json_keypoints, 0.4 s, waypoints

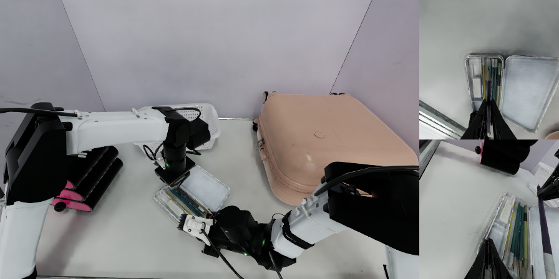R 171 52 26, 37 80 -47, 92 -24 31, 0. L 284 110 85, 4 8 -100, 75 -66 -2, 5. Camera -88 6 601, 75 0 -66, 2 -100 2
{"right": {"points": [126.7, -44.1, 82.8, 161.3, 54.3, 22.8, 179.8, 49.5, 29.0]}, "left": {"points": [279.4, 100.6, 204.5, 293.0, 101.8, 84.7, 274.5, 118.0, 85.3]}}

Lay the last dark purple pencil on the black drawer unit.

{"right": {"points": [126.9, -44.0, 82.9, 161.6, 54.4, 22.8, 180.1, 49.6, 28.9]}, "left": {"points": [275.2, 107.4, 230.7, 287.6, 108.3, 110.9, 272.5, 121.4, 111.1]}}
